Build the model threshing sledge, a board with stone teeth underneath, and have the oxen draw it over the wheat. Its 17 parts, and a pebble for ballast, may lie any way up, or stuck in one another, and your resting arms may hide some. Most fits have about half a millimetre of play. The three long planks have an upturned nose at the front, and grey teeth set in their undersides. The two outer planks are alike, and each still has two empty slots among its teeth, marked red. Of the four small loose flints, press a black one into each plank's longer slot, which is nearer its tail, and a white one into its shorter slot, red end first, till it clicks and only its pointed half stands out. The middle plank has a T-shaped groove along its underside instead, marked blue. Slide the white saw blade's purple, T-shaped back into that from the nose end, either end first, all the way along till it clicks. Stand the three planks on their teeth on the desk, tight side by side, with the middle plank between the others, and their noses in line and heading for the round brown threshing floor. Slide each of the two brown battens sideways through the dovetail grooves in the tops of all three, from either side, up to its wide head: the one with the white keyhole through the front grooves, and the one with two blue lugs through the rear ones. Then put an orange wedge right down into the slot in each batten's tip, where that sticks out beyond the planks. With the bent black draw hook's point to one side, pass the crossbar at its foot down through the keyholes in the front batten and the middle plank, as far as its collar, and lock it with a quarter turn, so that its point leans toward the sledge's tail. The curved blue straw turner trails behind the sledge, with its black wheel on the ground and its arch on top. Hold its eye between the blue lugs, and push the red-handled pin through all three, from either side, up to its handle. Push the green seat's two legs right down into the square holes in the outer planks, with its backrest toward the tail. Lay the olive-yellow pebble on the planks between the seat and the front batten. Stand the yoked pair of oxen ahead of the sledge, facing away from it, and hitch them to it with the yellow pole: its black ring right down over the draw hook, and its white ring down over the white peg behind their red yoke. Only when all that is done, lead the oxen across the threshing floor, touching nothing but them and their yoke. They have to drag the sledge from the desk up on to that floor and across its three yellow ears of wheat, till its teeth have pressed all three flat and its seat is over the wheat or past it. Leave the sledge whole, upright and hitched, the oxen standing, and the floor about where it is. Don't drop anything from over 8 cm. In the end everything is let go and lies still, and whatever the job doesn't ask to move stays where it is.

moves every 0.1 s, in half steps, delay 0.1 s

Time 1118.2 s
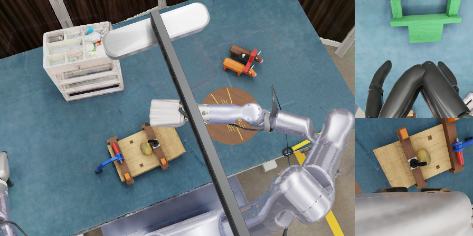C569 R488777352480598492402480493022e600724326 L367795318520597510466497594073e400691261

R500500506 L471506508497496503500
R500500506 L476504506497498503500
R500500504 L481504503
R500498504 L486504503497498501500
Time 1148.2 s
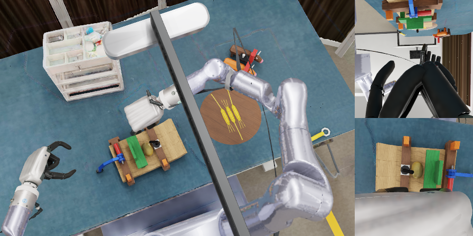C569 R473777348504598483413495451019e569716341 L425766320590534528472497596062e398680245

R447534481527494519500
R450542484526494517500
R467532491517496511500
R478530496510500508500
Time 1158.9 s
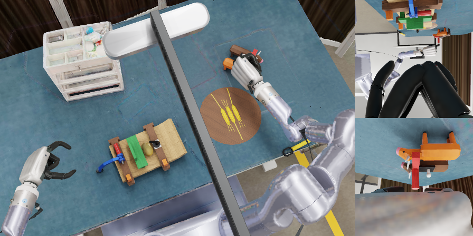C569 R564784413535565568411500546035e608718323 L425766320590534528472497596063e398680245

R506514524
R503514519
R503508514
R503508510
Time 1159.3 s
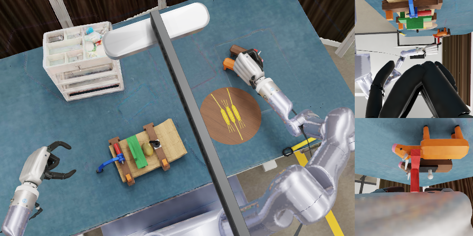C569 R566787417535564568411500546035e604720325 L425766320590534528472497596063e398680245

R501508509
R501508509
R498504506
R497500501
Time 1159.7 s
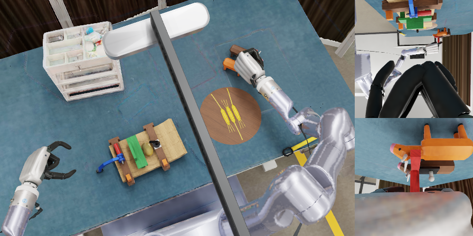C569 R567788419535564568411500546035e602722325 L425766320590534528472497596063e398680245

R497500501502498501483
R501502503502498501483
R501502503500500500482
R499502504500500500491
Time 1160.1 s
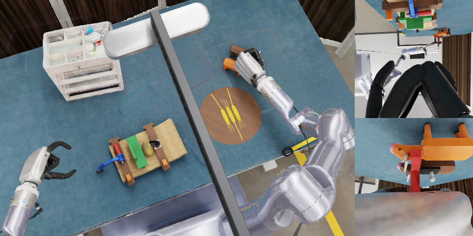C569 R567788419534564569411499545016e602723325 L425766320590534528472497596063e398680245

R497500501500500500487
R496498499500500500488
R496500499499500502488
R500500500499500502488
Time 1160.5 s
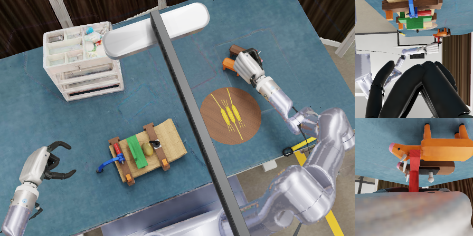C569 R566788419534564569411499545016e602723326 L425766320590534528472497596063e398680245

hold
hold
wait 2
R500470500
R499440497
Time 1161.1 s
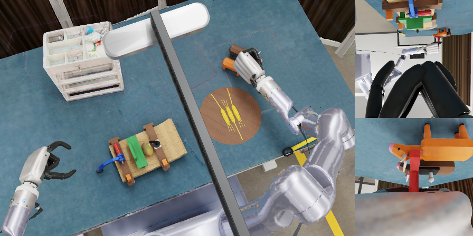C569 R566788418534565568410500544016e603721325 L425766320590534528472497596063e398680245

R485446479502488501490
R470470458502478501490
R465488452500476500490
R465488454502476501490
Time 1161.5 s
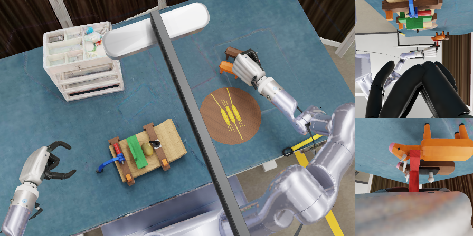C569 R561781411525565571406500533016e608714325 L425766320590534528472497596063e398680245

R463488448504474500490
R461494448502474501490
R463494448501476503490
R459492447502474501490e510496491
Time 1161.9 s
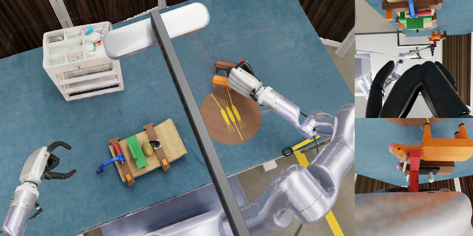C569 R554780401512565575401499516016e610711325 L425766320590534528472497596063e398680245

R459492447502474501490e509496493
R462492450502474501490
R459492447501474503490
R458492449501474503490
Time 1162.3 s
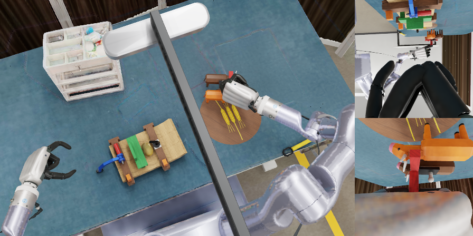C569 R544780388495565576400499495016e610710325 L425766320590534528472497596063e398680245

R458490449501474503490
R457490446504474501490
R460492449502476501490
R459492447501474503490
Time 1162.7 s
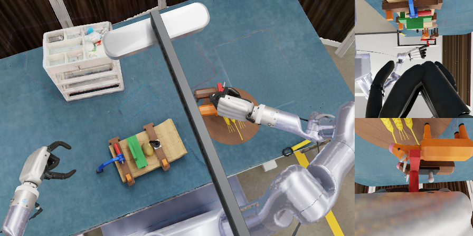C569 R537780378484565574402499479016e609710326 L425766320590534528472497596063e398680245

R458492444501472503490
R458492449501474503490
R462498455501478503490
R469502464501482503490e493510501
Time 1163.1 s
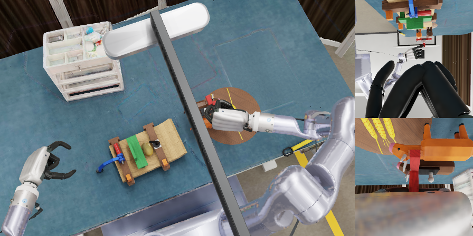C569 R530779368470564571407498463016e607710328 L425766320590534528472497596063e398680245

R476504469499486502490
R479500477501488503490
R486498486501492503490
R490504492
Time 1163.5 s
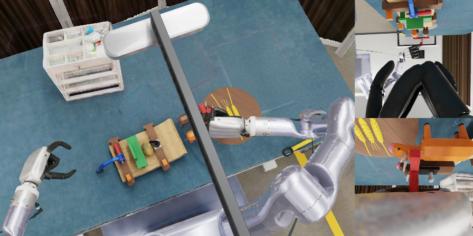C569 R526781363464564568411498455016e606712328 L425766320590534528472497596063e398680245

R494510498
R496510499
R496508499
R496510499
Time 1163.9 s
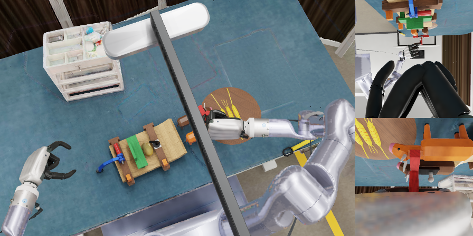C569 R526783363464564568411498455016e604714328 L425766320590534528472497596063e398680245

R497510497
R497504497
hold
R498496499
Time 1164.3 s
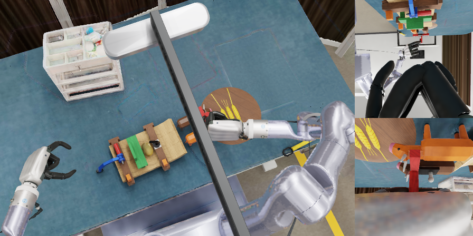C569 R526785363464564568411498454016e604716328 L425766320590534528472497596063e398680245

R498496499
R498496499
R496496499
R496496499
R498496499
R498496499
R496496499
R496496499
R498496499
R498496499
R496496499
R496504499502502501490
R498514499504504501490
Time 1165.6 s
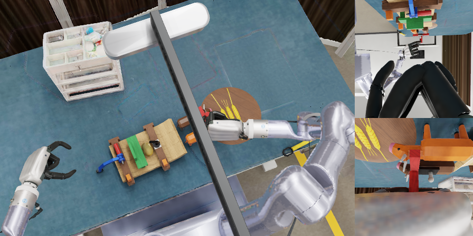C569 R526786363464564568411499455016e603717328 L425766320590534528472497596063e398680245

R498514499
R497506501
R496498500501500503514
R497498501
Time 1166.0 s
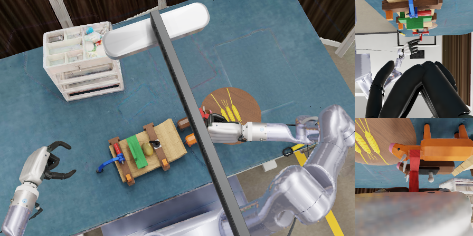C569 R526788362465563569410499456016e603719327 L425766320590534528472497596063e398680245

R497498501499500502511
hold
R498496499500500500512
R501496498502500501511
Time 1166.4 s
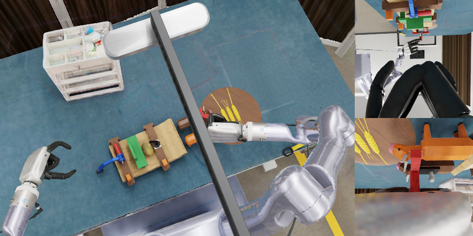C569 R525788362464563569410498456024e603720327 L425766320590534528472497596063e398680245

R502498501502502501507
hold
R503490493
R506484485
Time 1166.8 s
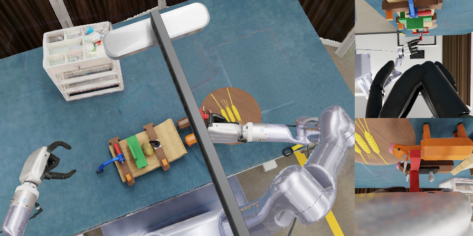C569 R526787361464563569410498456028e604719326 L425766320590534528472497596063e398680245

R511482483
R513482484
R508490490
R503500497
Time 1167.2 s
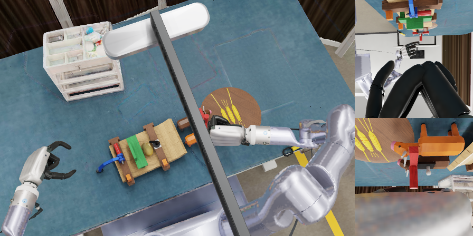C569 R527784358465563570410497456028e607715326 L425766320590534528472497596063e398680245

hold
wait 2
R505468493498500499495
R509436488498502499495
R510414513493510501500
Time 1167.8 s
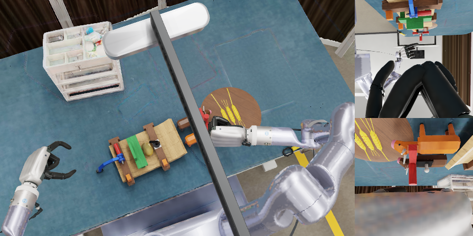C569 R528776357465564568410496457028e610706325 L425766320590534528472497596063e398680245

R508406533484518502500
R507396548481524503500
R505396552481524503500
R505396552481524503500
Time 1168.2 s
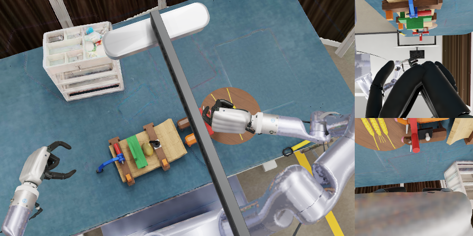C569 R529755365474573563404489474028e613687324 L425766320590534528472497596063e398680245

R505394552481524503500e502400473
R503436531490514503500e502444479
R504482512
R502504501
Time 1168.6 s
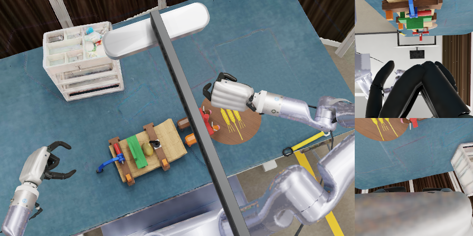C569 R530744370478576561403486482028e614676322 L425766320590534528472497596063e398680245

hold
hold
R501502498501500498500e500498500
R500506494505496493500e500496500
R501512487512490487500e498496499
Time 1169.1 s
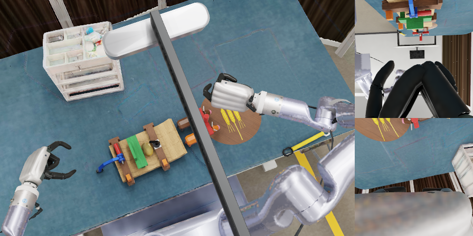C569 R530745370479576561402488481028e614676321 L425766320590534528472497596063e398680245

R501518481519486480500e499492497
R503524477526482474500e499490497
R505530472530476469500e497488497
R510534470534470464500e497486497
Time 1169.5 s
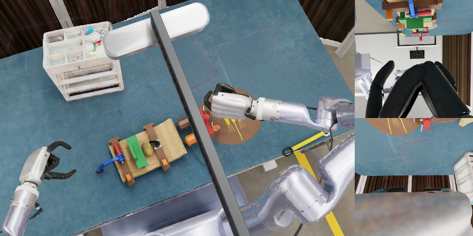C569 R531750366483567572406511468028e613674321 L425766320590534528472497596063e398680245

R513536467542466461500e497484497
R515536467547460458500e497484497
R520538465550456455500e496482494
R526536467557450454500e496480494
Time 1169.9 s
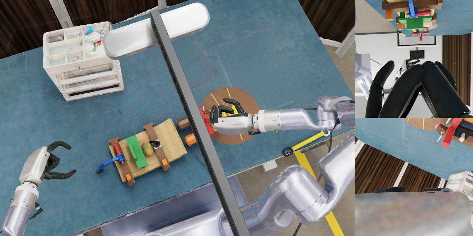C569 R534758358475541588431556454028e613671320 L425766320590534528472497596064e398680245

R530534469557446454500e494480493
R535534473562442454500e494478493
R536532474564436454500e494480493
R542532476564432454500e494478493
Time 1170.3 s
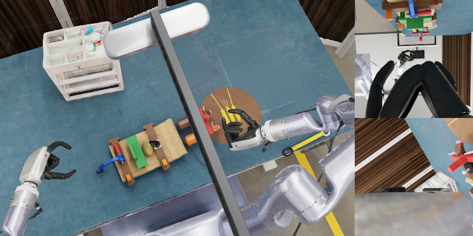C569 R540764352449516585469588465028e612667319 L425766320590534528472497596064e398680245

R544526481565428455500e492478493
R546524486564426454500e493478491
R546520493564422454500e493478491
R546516499565420457500e493480491
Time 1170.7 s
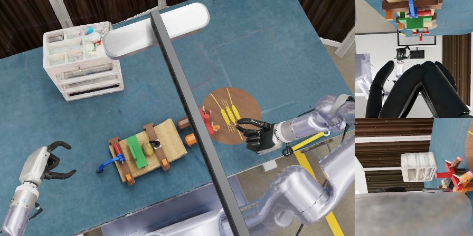C569 R550770348413506549511599507028e610663318 L425766320590534528472497596064e398680245

R545512505562420458500e493480491
R548508509558422457500e493480491
R545502516558420458500e493480491
R541498521555422460500e496482490
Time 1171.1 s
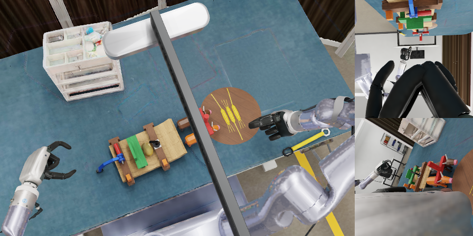C569 R559772350403525497519579558028e609659316 L425766320590534528472497596064e398680245

R537494526552428463500e496484490
R532486532548436465500e496484490
R525482534548434467500e496484490
R519480533545440468500e495486491
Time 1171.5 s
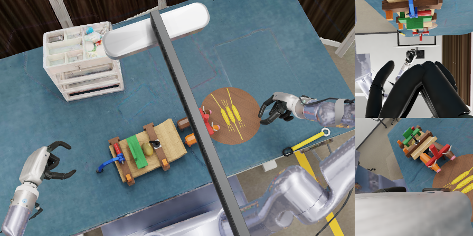C569 R567770356424556466497549587028e608656314 L425766320590534528472497596064e398680245

R514480529540444471500e494488493
R508476529534454475500e494488493
R505478526531456476500e494490493
R497478523526466483500e496492494
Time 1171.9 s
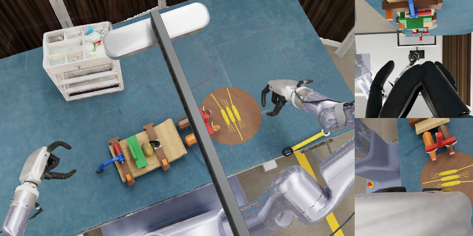C569 R569766362453579461472528592028e607654313 L425766320590534528472497596064e398680245

R497482518520472487500e497494497
R497486512514480491500e497494497
R499490508509488495500e499496497
R500496504e499498497
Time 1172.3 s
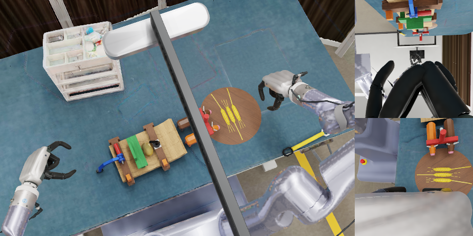C569 R569763364464586464459521589028e606653312 L425766320590534528472497596064e398680245

hold
hold
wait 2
R522518494505506498500
R544538487510510497500
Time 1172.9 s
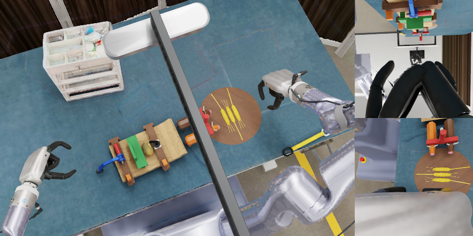C569 R570764365466588467459518589028e607654312 L425766320590534528472497596064e398680245

R552548478506516500500
R531528487504510500500
R530526489505504498500
R544534487509502493500
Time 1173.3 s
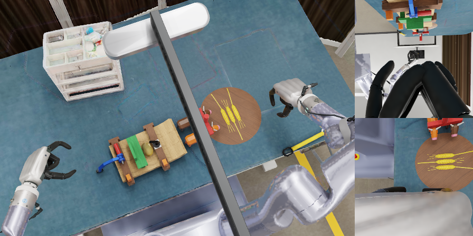C569 R580772362466590474466514593028e612661313 L425766320590534528472497596064e398680245

R559544481508504490500
R535526488504502495500
R537524489505498493500
R550530488508494486500
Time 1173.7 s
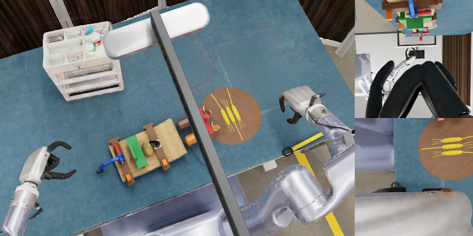C569 R588778360470593478466511593028e616667313 L425766320590534528472497596064e398680245

R562540480509496484500
R535524488506498491500
R536524486503496493500
R548530487506492491500
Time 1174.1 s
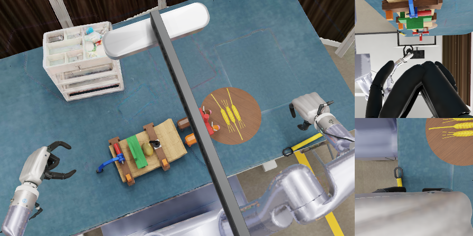C569 R598784357480596482464510593028e620673311 L425766320590534528472497596064e398680245

R556538479504494491500
R534526486503496493500
R526522489498494499500
R528522490495492502500
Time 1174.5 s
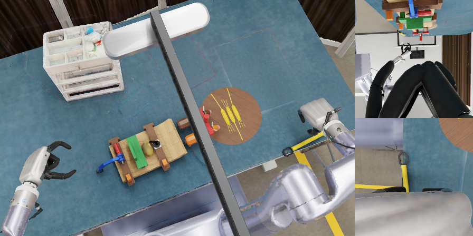C569 R607789355483597483461510592028e622679309 L425766320590534528472497596064e398680245

R529522488494492500500
R520518488496494500500
R516514491496496500500
R514512493
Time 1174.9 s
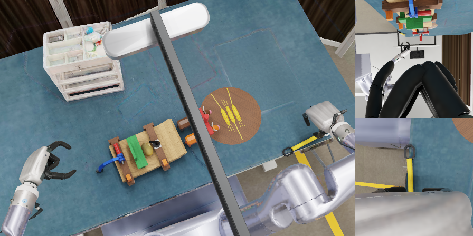C569 R612793353484596479458513590028e623681309 L425766320590534528472497596064e398680245

R511510494497496501500
R509510495
R510508496498496499500
R509508495
